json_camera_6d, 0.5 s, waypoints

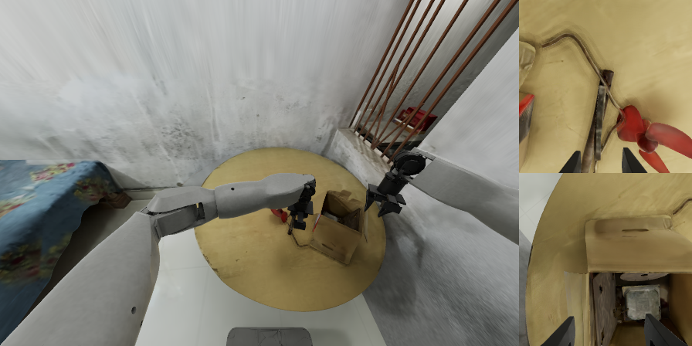R 433 147 555, -14 86 48, -84 -36 40, 44. L 173 203 670, 1 75 67, -97 -15 18, 25. Base. Camera 817, 0 -74 -67
{"right": {"position": [0.433, 0.147, 0.555], "rotation": [-0.518, 0.354, -0.779, -0.844, -0.359, 0.398], "gripper": 0.044}, "left": {"position": [0.173, 0.203, 0.670], "rotation": [-0.231, 0.650, -0.724, -0.973, -0.150, 0.176], "gripper": 0.025}, "base": [0.000, 0.000, 0.000]}

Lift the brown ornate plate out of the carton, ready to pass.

{"right": {"position": [0.433, 0.147, 0.555], "rotation": [-0.518, 0.354, -0.779, -0.844, -0.359, 0.398], "gripper": 0.044}, "left": {"position": [0.173, 0.203, 0.670], "rotation": [-0.231, 0.650, -0.724, -0.973, -0.150, 0.176], "gripper": 0.025}, "base": [0.025, -0.003, 0.003]}
